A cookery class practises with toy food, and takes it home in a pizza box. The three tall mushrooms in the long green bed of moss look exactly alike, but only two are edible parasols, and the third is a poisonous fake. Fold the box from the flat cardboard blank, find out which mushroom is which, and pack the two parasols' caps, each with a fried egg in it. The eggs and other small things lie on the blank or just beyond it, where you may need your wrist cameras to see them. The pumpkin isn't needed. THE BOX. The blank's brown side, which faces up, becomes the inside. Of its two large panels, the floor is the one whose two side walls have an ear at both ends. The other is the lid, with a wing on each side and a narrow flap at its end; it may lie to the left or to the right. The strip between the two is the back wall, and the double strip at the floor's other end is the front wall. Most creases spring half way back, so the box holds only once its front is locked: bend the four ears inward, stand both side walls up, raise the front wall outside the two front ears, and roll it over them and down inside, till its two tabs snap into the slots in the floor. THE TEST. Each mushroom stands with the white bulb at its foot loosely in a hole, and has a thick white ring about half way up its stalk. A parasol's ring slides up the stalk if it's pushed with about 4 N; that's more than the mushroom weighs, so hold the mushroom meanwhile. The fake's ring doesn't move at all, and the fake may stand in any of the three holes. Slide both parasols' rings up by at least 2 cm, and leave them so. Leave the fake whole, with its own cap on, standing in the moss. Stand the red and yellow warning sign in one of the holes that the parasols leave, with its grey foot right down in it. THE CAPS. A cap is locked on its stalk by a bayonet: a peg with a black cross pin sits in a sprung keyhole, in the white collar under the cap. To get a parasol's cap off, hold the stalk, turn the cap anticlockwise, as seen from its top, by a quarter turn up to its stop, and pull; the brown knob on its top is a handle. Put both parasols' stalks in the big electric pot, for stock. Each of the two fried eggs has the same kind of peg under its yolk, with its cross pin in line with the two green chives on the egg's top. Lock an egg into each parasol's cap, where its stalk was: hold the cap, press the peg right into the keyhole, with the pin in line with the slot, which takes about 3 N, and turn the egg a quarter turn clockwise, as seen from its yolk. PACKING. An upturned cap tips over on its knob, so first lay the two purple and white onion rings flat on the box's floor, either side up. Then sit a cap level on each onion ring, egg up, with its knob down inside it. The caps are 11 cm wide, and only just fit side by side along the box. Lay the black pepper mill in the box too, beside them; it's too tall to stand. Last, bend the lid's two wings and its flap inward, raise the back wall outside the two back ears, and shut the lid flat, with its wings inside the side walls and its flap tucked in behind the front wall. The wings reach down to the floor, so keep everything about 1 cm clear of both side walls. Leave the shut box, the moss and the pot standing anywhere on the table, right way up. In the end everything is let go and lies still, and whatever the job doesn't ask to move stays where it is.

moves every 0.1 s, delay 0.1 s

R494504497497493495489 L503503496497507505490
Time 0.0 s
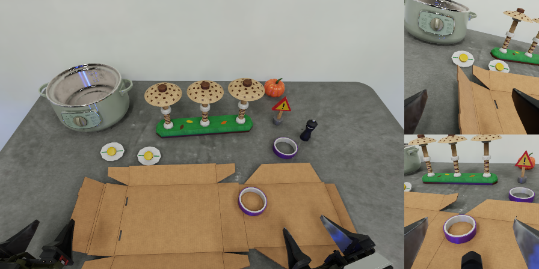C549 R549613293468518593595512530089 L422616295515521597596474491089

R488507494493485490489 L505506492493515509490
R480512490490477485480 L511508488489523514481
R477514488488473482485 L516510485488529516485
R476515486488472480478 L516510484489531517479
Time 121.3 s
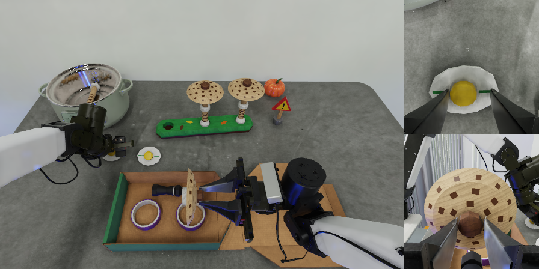C549 R496599300400500501501503600026 L430640358498587549600497509043

L487501500500497505500
L487502500500497505500
L487503500500497505500
L487503499499496505500
L487503499499496505500
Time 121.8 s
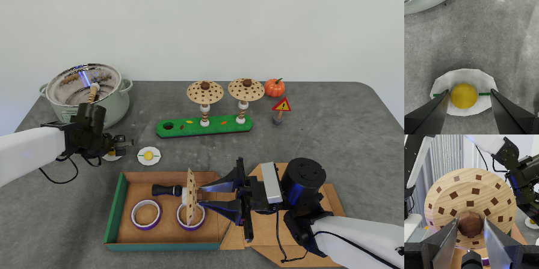C549 R496599300400500501501503600026 L430640359498587549600497509043

L487503499499496505500
L487503499499497505500
L487503498499497505500
L487503498499496505500
L485504498499497505500
L482505498499497505500
L484505498499497504460
L487503499500497504460
L489502499500498504472
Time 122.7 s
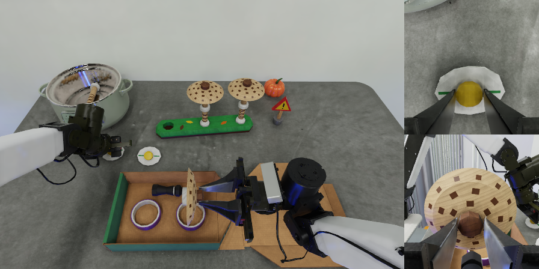C549 R496599300400500501501503600026 L428641359498587549600497509026

L489502499499498504475
L489503499499497504475
L489503499499497504475
L489503499499497504490
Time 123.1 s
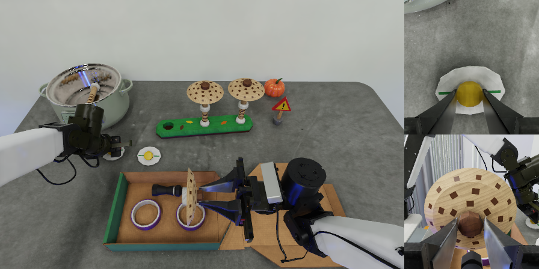C549 R496599300400500501501503600026 L428641359498587549600497509026

L489503499499497504490
L489502499499497504490
L489503499499497504490
L488503499499497504490
L488503499499497504490
L488503499499497504490
L488503499499497504490
L488503499499497504490
L490502498499497504490
L493502498499498503490
L495502498
L496502498
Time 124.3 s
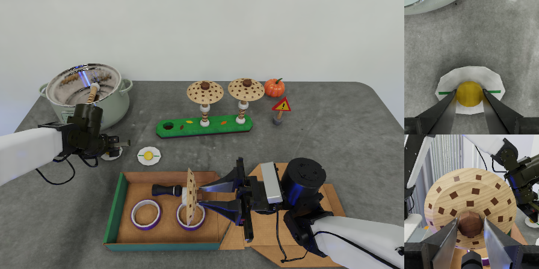C549 R496599300400500501501503600026 L426641359496587549599499510026

L496502498
L496502498
L497502498
L498502498
L499502498
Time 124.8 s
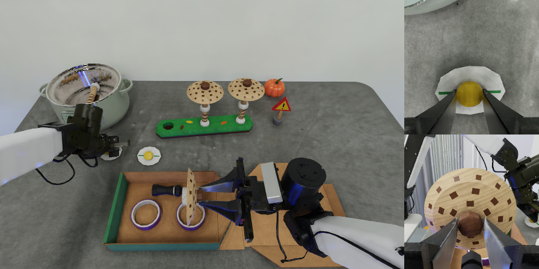C549 R496599300400500501501503600026 L426641359495587549599500511026

L499502499
L499502499
L499502499
L500502499
L500502499
L499502499
L499502499
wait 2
L500484499
L501467499
L505452498503503498490
L509444499506505496490
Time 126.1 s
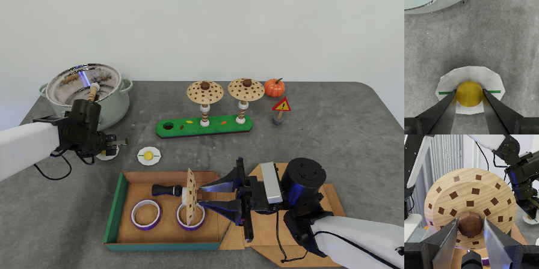C549 R496599300400500501501503600026 L425635357493588546599502512026

L518457490509513492490
L526471482512520488490
L532479476516526485490
L535477477520529483490
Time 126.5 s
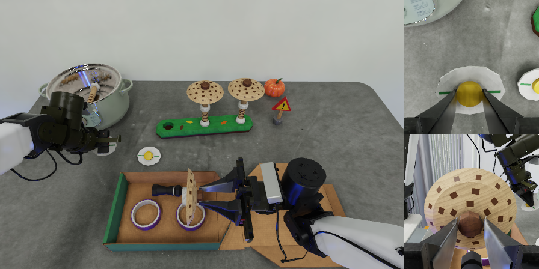C549 R496599300400500501501503600026 L431624348512583554599491492026

L537475477522531483490
L538474476523531483490
L538474474522531482490
L538473473522531482490
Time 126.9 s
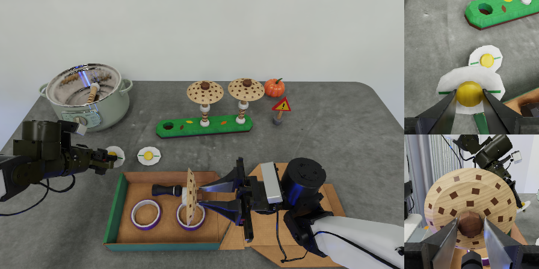C549 R496599300400500501501503600026 L442620336548565559586476456026

L537472471523532483490
L537472469523532483490
L536472467523532482490
L535472465523532482490
